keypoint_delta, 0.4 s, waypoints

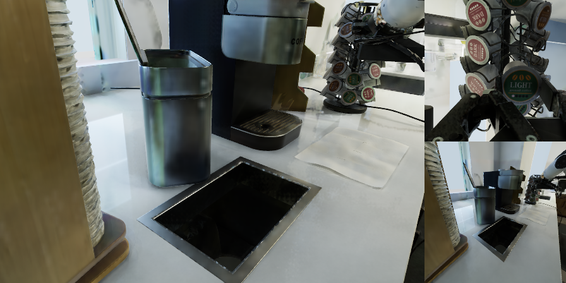R 451 44 856, 23 32 92, -97 0 25, 48. Camera 297, 2 42 91, 100 -4 0

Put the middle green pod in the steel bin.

R457440393480562475499563467
